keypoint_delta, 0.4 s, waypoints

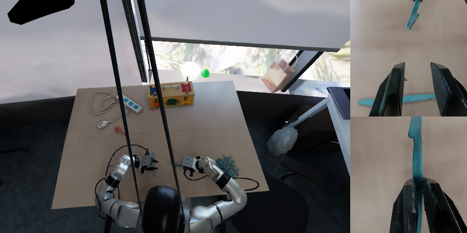R 75 951 196, -55 83 11, 21 2 98, 9. L -90 930 200, 84 55 2, 2 1 -100, 29. Camera 1021, 1 88 47, 100 -1 0

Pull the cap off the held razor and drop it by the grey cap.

R451498506504502487493501470 L516492518479512471493515461
